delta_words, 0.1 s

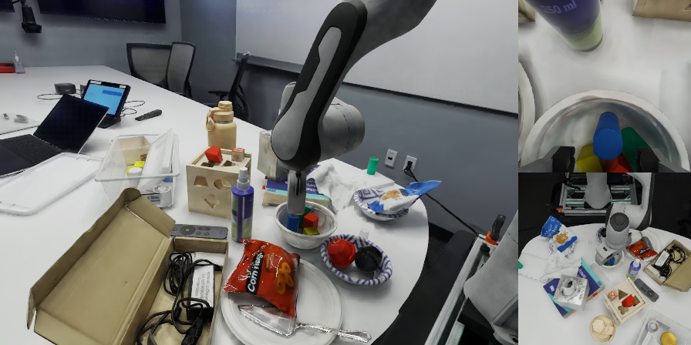R 107 368 579, 5 100 -1, 11 1 99, 45. Camera 459, 3 44 90, 100 -6 0

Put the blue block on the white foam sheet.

R left 2 down 29 away 4 tipnear 1 ccw 1 tipright 1 close 1
